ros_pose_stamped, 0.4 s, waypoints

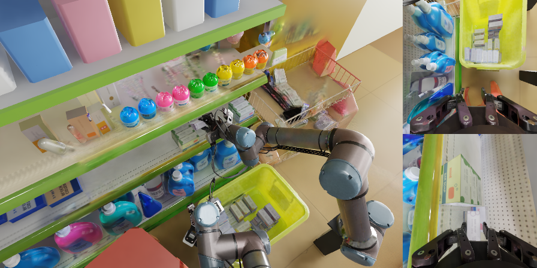R 755 39 602, 86 14 -50, 51 -2 86, 46. L 388 311 514, 25 0 -97, -97 0 -25, 46. Camera 111 465 1584, 49 -32 -81, -54 -84 0
right_pose: {position: {x: 0.7550, y: 0.0394, z: 0.6017}, orientation: {x: 0.594, y: 0.630, z: 0.398, w: 0.303}}
right_gripper: {position: 0.0463}
left_pose: {position: {x: 0.3882, y: 0.3106, z: 0.5137}, orientation: {x: -0.700, y: 0.702, z: -0.088, w: 0.091}}
left_gripper: {position: 0.0460}

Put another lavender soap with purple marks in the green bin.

right_pose: {position: {x: 0.7495, y: 0.0382, z: 0.5857}, orientation: {x: 0.595, y: 0.629, z: 0.398, w: 0.304}}
right_gripper: {position: 0.0063}
left_pose: {position: {x: 0.3884, y: 0.3110, z: 0.5140}, orientation: {x: -0.700, y: 0.703, z: -0.090, w: 0.092}}
